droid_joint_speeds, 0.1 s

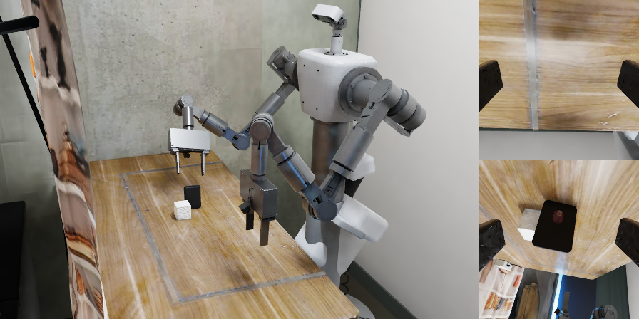R joints 135 -90 -76 -81 36 118 96, 518 -186 121, 15 63 -76, -98 2 -18, 94. L joints -126 -84 107 -111 -24 141 -31, 485 431 147, 2 -1 -100, 3 -100 1, 94. Camera 998 1672 867, -33 -88 -34, -94 35 0

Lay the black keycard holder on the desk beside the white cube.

[0.00, -0.13, 0.08, 0.14, -0.03, -0.11, 0.51, 0.00, 0.00, 0.00, 0.00, 0.00, 0.00, 0.00, 0.00, 0.00]
